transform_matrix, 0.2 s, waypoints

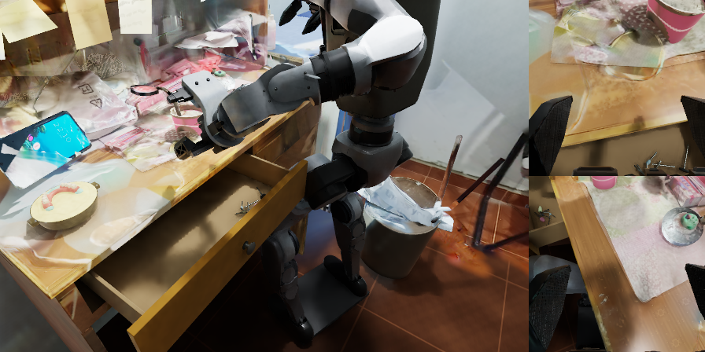R 189 16 271, 3 81 -59, 100 -4 -1, 82. L 34 351 165, 75 10 -65, 14 -99 0, 81. Camera -422 548 467, 63 -47 -62, -59 -81 0
right matrix: 0.030 0.999 0.028 0.189 0.585 -0.041 0.810 0.016 0.811 -0.008 -0.585 0.271; gripper: 0.082
left matrix: 0.643 0.141 0.753 0.034 0.095 -0.990 0.104 0.351 0.760 0.005 -0.650 0.165; gripper: 0.081

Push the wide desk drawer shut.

right matrix: 0.030 0.999 0.029 0.189 0.585 -0.041 0.810 0.017 0.811 -0.007 -0.585 0.271
left matrix: 0.707 0.226 0.670 -0.032 0.155 -0.974 0.165 0.368 0.690 -0.013 -0.724 0.142; gripper: 0.082
